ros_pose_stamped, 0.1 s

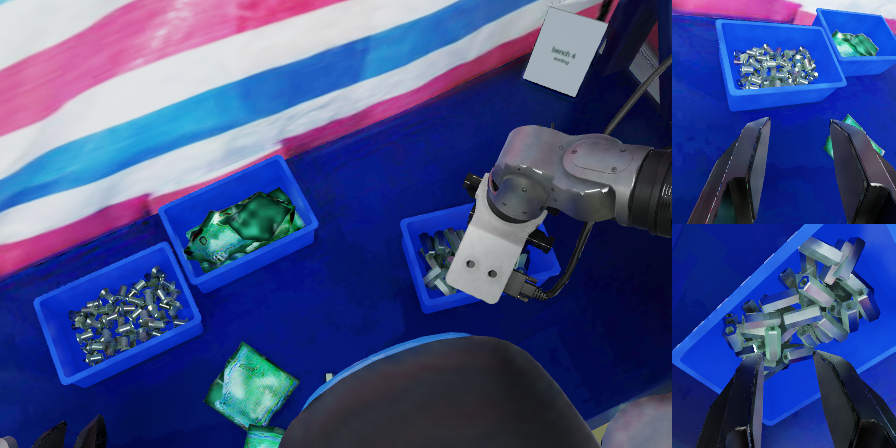R 249 -201 79, 0 -2 -100, 75 66 -1, 27. L 215 220 128, 77 -40 -50, -24 -91 35, 34. Camera 57 49 768, 36 -15 -92, -38 -92 0
right_pose: {position: {x: 0.2492, y: -0.2010, z: 0.0794}, orientation: {x: 0.414, y: 0.910, z: -0.008, w: 0.002}}
right_gripper: {position: 0.0269}
left_pose: {position: {x: 0.2150, y: 0.2202, z: 0.1282}, orientation: {x: 0.867, y: -0.029, z: 0.449, w: 0.216}}
left_gripper: {position: 0.0338}

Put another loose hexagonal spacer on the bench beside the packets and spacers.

right_pose: {position: {x: 0.2564, y: -0.2206, z: 0.0731}, orientation: {x: 0.437, y: 0.899, z: -0.001, w: -0.003}}
right_gripper: {position: 0.0284}
left_pose: {position: {x: 0.2149, y: 0.2200, z: 0.1281}, orientation: {x: 0.867, y: -0.029, z: 0.449, w: 0.216}}
left_gripper: {position: 0.0344}
